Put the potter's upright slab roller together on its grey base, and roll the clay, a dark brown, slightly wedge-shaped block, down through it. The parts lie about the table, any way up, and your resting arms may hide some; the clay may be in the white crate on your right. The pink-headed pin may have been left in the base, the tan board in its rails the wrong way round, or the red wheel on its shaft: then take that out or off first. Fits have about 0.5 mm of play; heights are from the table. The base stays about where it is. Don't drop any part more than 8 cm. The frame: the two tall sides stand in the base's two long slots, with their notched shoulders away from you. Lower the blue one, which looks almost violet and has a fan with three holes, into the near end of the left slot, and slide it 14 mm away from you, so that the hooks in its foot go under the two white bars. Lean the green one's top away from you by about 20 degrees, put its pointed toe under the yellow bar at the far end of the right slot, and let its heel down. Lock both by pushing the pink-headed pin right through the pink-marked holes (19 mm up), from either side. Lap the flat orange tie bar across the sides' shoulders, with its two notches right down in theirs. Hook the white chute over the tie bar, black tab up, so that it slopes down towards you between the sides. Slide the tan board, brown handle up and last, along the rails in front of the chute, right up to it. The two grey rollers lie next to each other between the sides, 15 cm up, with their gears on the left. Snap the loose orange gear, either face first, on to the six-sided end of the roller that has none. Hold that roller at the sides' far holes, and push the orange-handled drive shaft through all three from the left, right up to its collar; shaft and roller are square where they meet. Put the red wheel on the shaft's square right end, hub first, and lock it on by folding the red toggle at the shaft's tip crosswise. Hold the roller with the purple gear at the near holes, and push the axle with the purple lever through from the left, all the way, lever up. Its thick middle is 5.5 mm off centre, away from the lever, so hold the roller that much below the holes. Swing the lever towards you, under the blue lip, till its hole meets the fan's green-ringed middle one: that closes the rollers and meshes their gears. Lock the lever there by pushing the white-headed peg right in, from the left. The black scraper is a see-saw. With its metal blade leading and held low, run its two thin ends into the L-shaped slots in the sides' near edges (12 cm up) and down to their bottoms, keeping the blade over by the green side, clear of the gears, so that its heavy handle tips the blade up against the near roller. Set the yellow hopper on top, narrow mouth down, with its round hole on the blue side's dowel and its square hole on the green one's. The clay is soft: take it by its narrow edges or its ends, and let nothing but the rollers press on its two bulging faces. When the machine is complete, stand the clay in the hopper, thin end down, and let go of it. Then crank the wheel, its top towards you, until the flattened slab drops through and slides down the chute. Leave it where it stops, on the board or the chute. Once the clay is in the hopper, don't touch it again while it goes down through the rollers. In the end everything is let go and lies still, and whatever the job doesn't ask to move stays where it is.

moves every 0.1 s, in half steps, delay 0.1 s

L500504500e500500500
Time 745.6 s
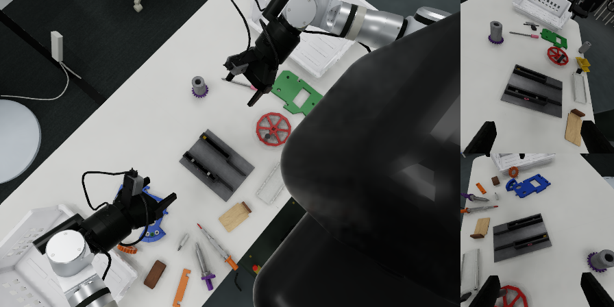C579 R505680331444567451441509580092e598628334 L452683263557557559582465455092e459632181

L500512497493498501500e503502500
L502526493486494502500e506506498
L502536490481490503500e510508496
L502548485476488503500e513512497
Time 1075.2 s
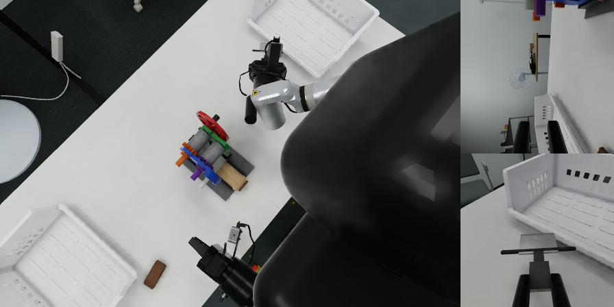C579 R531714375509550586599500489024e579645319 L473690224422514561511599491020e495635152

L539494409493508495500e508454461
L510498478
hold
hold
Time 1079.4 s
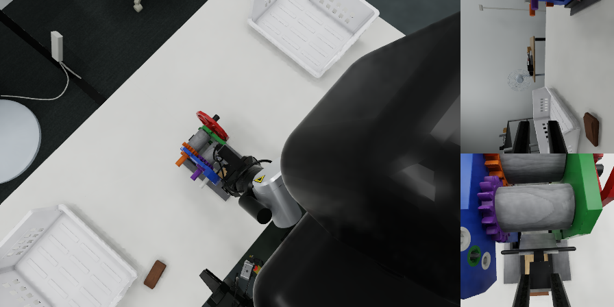C579 R500702279463586534567499574024e574654296 L480689209426517565513598488020e496627143

R493480504
R496492501
hold
hold
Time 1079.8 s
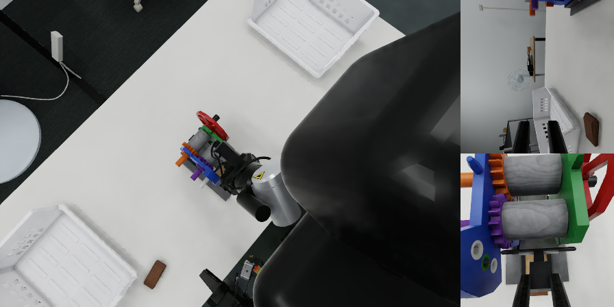C579 R499699280463586534567499574024e573654296 L480689209426517565513598488020e496627143

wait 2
R497500503
R494500505
R493500507
R494500505
R494502505
R494502505
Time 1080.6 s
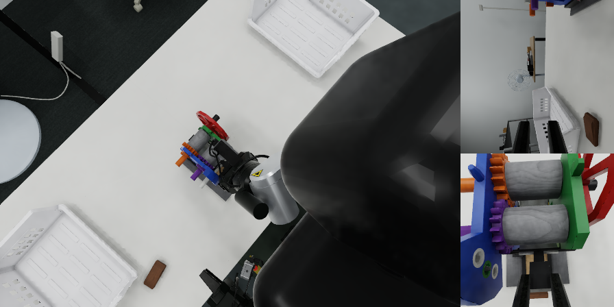C579 R498699281463586534567499574024e572653297 L480689209426517565513598488020e496627143

R493500507
R494500505
R493500507
R493500507
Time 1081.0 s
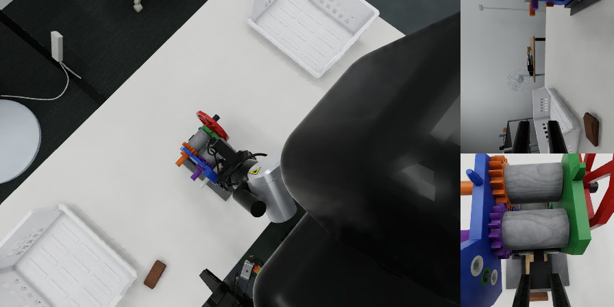C579 R497699282463586534567499574024e572653297 L480689209426517565513598488020e496627143

R493500507
R493500507
R494500505e490496509
Re491496508
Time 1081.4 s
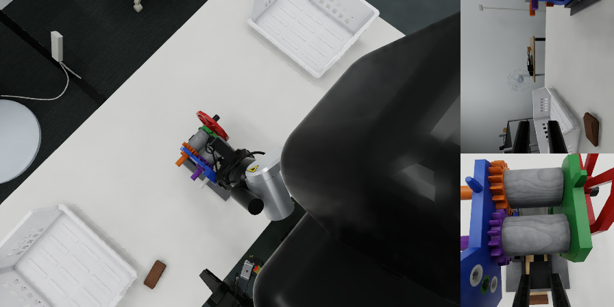C579 R496699283463586534567500574024e571653298 L480689209426517565513598488020e496627143

R499502501
R499506501
R499510501
R501510501
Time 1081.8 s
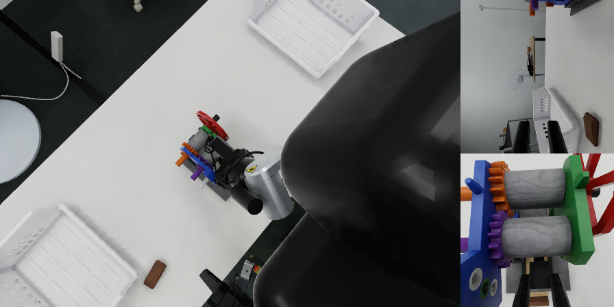C579 R495700283462586534567499575024e570653299 L480689209426517565513598488020e496627143

R501506501
hold
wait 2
R501502501501502499514
R501500501501500499509
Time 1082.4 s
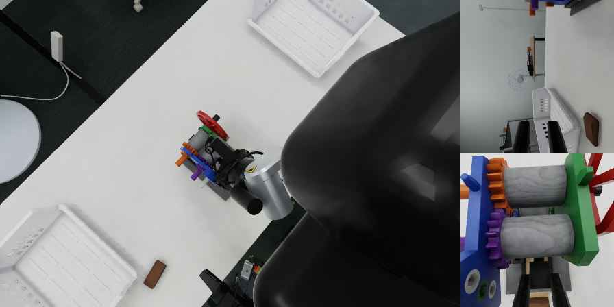C579 R495701283463586534567499574024e571653299 L480689209426517565513598488020e496627143

R500500500500500500506
hold
hold
hold
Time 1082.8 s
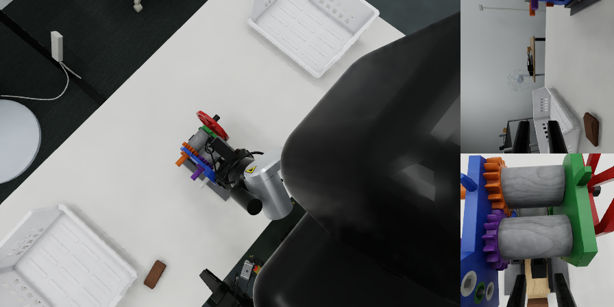C579 R495701283463586535567499574032e571653299 L480689209426517565513598488020e496627143

R511474488
R523448477
R512462481
R503490492
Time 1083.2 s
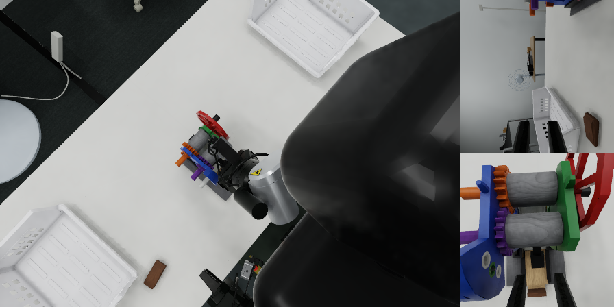C579 R498695281463586535567499574032e570653298 L480689209426517565513598488020e496627143

hold
hold
R505504506503496500500e508500503
R517518525513488499500e526500514
R535534552526478496500e551498530
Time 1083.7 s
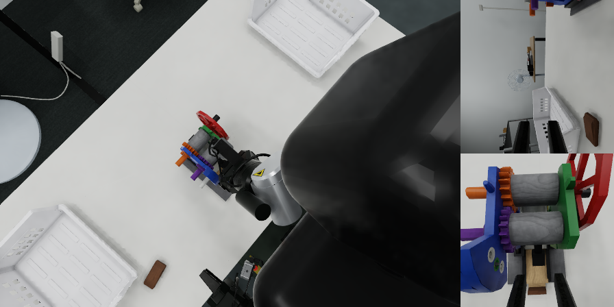C579 R499695282461584536564497577032e574652300 L480689209426517565513598488020e496627143

R558548571535466491500e577492544
R579556583542454487500e597482553
R601558581549442480500e613468558
R625556571551432473500e621452558
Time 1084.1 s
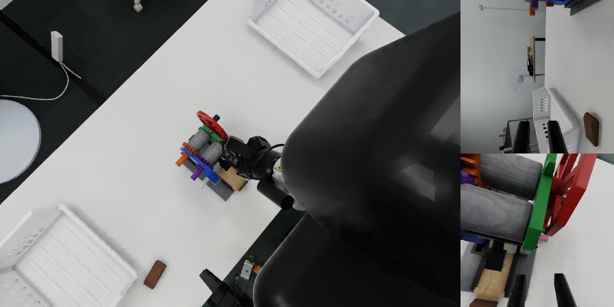C579 R509703295453576545539472588032e588650307 L480689209426517565513598488020e496627143

R641550554550424469500e623436557
R654542535548420463500e616420552
R662534514541418461500e605410546
R663524497532418461500e590404541
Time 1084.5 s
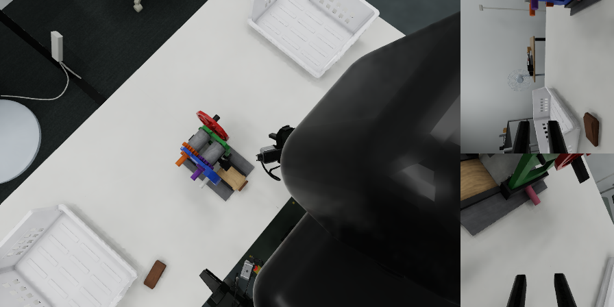C579 R535712304443571541480439577032e610637318 L480689209426517565513598488020e496627143

R659516487525426462500e573406534
R639506481516438467500e554416527
R610500482510452475500e536434519
R569498490505472485500e521458511
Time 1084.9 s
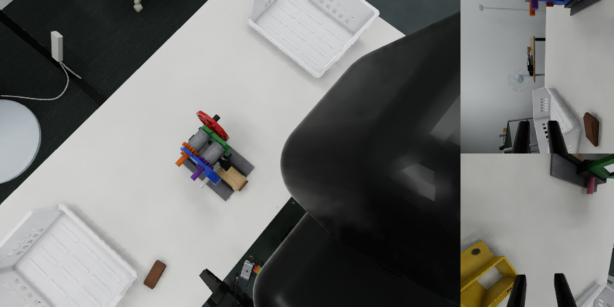C579 R564714300444579524433440544032e624621324 L480689209426517565513598488020e496627143

R530500498502490493500e507484505
R507498499
hold
hold
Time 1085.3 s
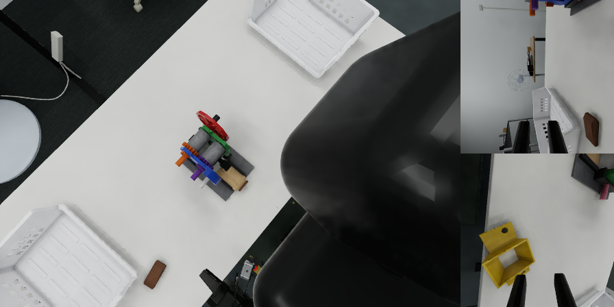C579 R570714299446582520427442537032e626616325 L480689209426517565513598488020e496627143

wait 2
R526516493503488495500e504496499
R581544479504464483500e510488496
R605550476503458476500e513484497
R567526491502478485500e509490498
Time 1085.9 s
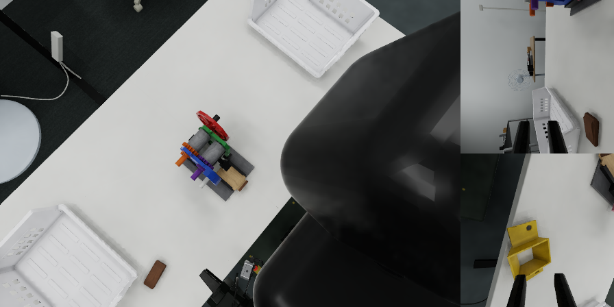C579 R579719296449585513419447524032e627615325 L480689209426517565513598488020e496627143

R518506500
hold
hold
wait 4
R494512502501500501484
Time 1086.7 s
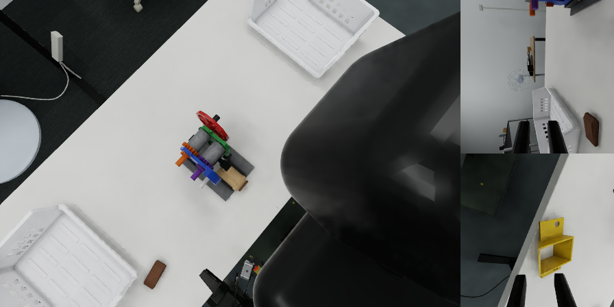C579 R584721295451587511415450518032e628614325 L480689209426517565513598488020e496627143

R487522503500500503484
R483526502500500503491
R484518503
R484518503
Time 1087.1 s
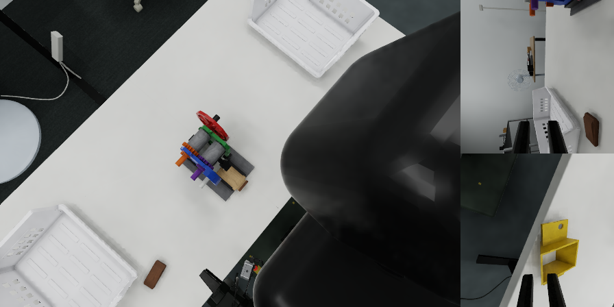C579 R583725296451586511416450518017e627617324 L480689209426517565513598488020e496627143

R483522505
R481524506
R486516502
R484516503
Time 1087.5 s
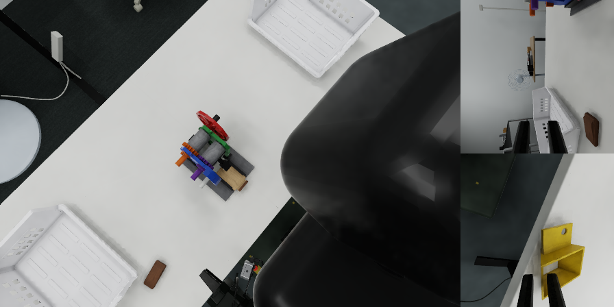C579 R580729296451586511416449518017e626621323 L480689209426517565513598488020e496627143

R483522505
R486514505501500501483
R493504501500500503483
hold
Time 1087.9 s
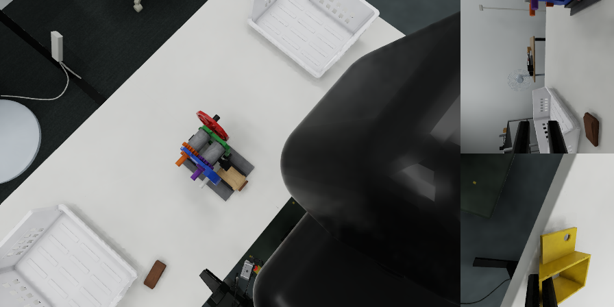C579 R578732297450586511416449518003e624623322 L480689209426517565513598488020e496627143

hold
hold
hold
R501480501
R501458501
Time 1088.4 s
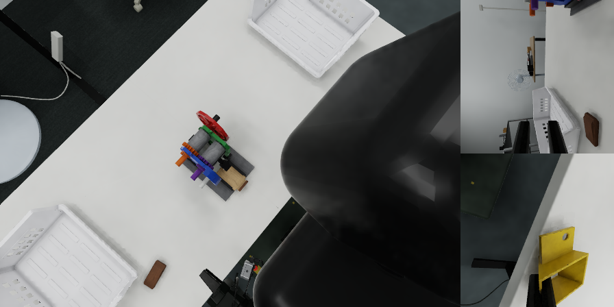C579 R578731297449586511416448518002e625622323 L480689209426517565513598488020e496627143

R503420500
R504394499
R506432500
R505478503
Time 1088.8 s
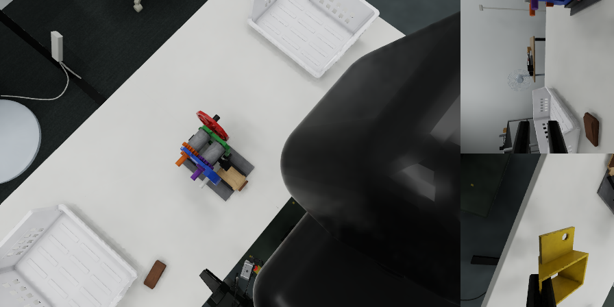C579 R577716296449585511416448518002e627613327 L480689209426517565513598488020e496627143

hold
hold
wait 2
R497500503e499502501
R482500513501506501498e494506502
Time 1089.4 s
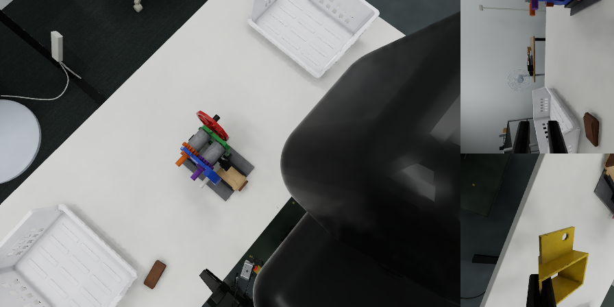C579 R578715297450586511416449518002e627611328 L480689209426517565513598488020e496627143

R460498527504510504498e487512506
R437496540505514509498e480516510
R419492553506518510498e472520514
R404488561505520512498e465522518
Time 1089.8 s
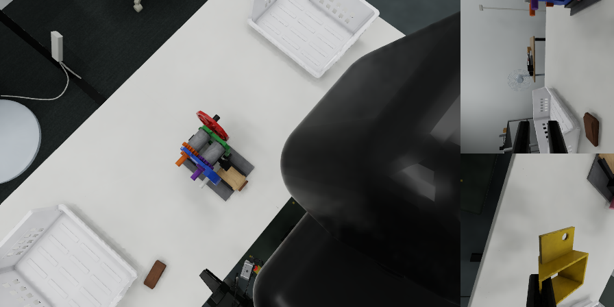C579 R571714303449584517419446524002e624613329 L480689209426517565513598488020e496627143

R393480563505522514498e458522522
R383472564505524514498e449522524
R376462559502524517498e442522525
R369452555499522517498e436518527
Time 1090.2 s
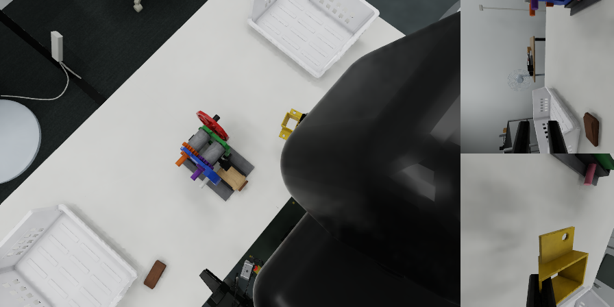C579 R551711316447580529429440536002e615617334 L480689209426517565513598488020e496627143

R370444546498522515498e429514528
R368434535496520514498e423510528
R371428521494518514498e419504526
R376420508492514512498e416496526
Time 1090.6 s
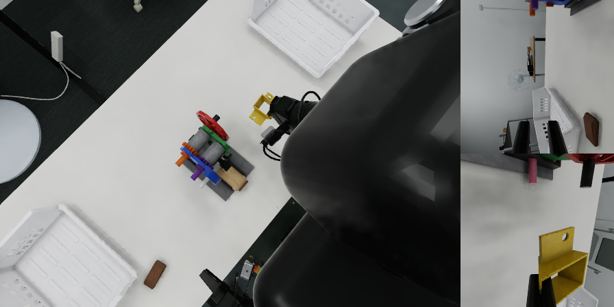C579 R527701325447577536440436549002e602619339 L480689209426517565513598488020e496627143

R387416496490508509498e415488525
R395410484491504508498e417480521
R406408476493500507498e417476518
R417408464491496505498e417470515
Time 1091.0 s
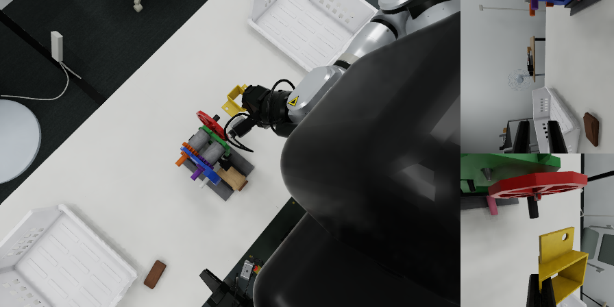C579 R508685323447578534446439558002e585617344 L480689209426517565513598488020e496627143

R432408459493494501498e421464511
R445410456496490498498e423462507
R456416453499488499498e430460503
R467422457499488499498e439460501
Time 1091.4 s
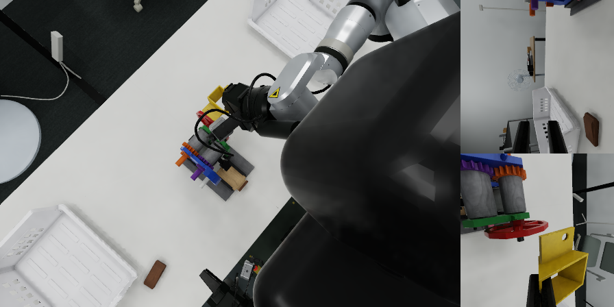C579 R497669315448581528442443559002e570610346 L480689209426517565513598488020e496627143

R477430459500488497498e446460500
R485438465503488497498e452462497
R489448467503488497498e459466496
R493458474503490497498e469472495
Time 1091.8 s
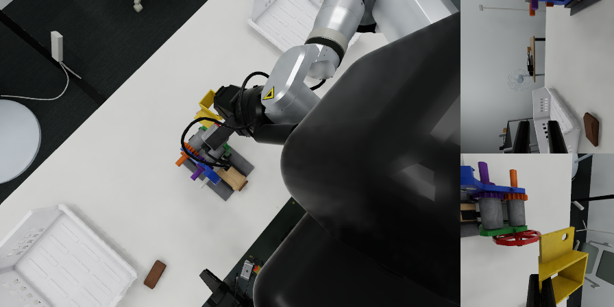C579 R494657307450583524436446554002e560603346 L480689209426517565513598488020e496627143

R495468483503492500498e478478496
R496480490e487486498
R499490496e493494498
R499496499
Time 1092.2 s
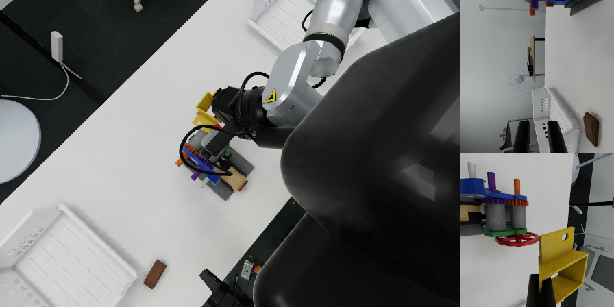C579 R494652304449583523433445550002e556599345 L480689209426517565513598488020e496627143

hold
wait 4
R492514491499502496498e483504493
R479552473495508491498e452516476
R467596451497514487498e421526453
